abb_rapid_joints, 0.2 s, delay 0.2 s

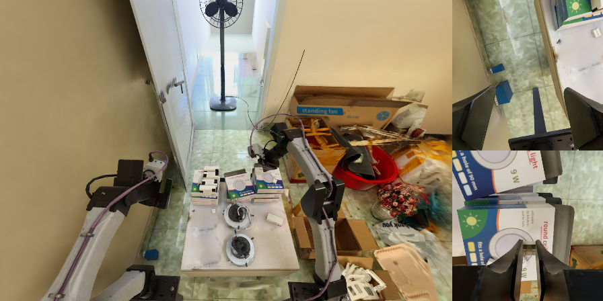R joints 14 135 139 -81 -29 -76, 463 -138 159, 7 51 -86, 99 4 11, 15. L joints 0 61 65 -56 8 11, 257 294 225, 62 -14 -78, -24 -97 -2, 85. Camera -77 23 837, 69 3 -72, 4 -100 0
T_ROB_R: MoveAbsJ [14.3,134.5,138.7,-81.2,-28.5,-76.4], vmax, fine, tool0;
T_ROB_R: g_MoveTo 14.8;
T_ROB_L: MoveAbsJ [-0.1,61.4,65.4,-55.8,7.8,11.4], vmax, fine, tool0;
T_ROB_L: g_MoveTo 85.5;

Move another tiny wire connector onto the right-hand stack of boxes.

T_ROB_R: MoveAbsJ [14.3,134.3,139.4,-84.3,-29.3,-76.3], vmax, fine, tool0;
T_ROB_R: g_MoveTo 0.0;
T_ROB_L: MoveAbsJ [0.0,59.6,65.3,-56.4,8.9,11.3], vmax, fine, tool0;
T_ROB_L: g_MoveTo 86.1;
